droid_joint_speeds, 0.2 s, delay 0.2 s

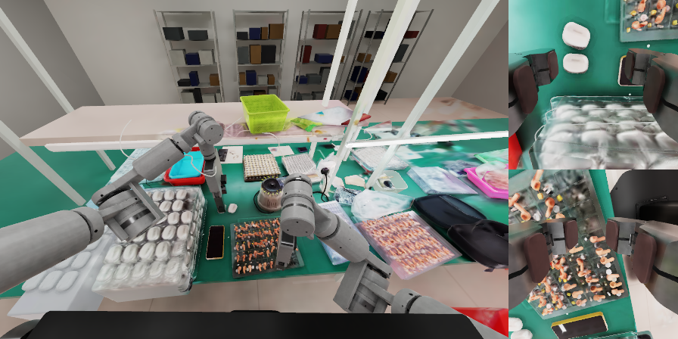R joints 136 -108 35 96 38 -130 0, 343 -103 79, 0 0 -100, -97 24 0, 46. L joints -147 -98 140 -68 -39 107 31, 601 167 136, 4 -5 -100, -100 -7 -4, 102. Torso joints 330. Base. Camera 60 -1 818, 76 1 -65, 1 -100 0

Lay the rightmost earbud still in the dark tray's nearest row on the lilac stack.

[-0.04, 0.09, -0.11, -0.05, -0.05, 0.14, 0.00, 0.55, 0.00, 0.00, 0.00, 0.00, 0.00, 0.00, 0.00, 0.01, 0.000, 0.000, 0.000, 0.01]
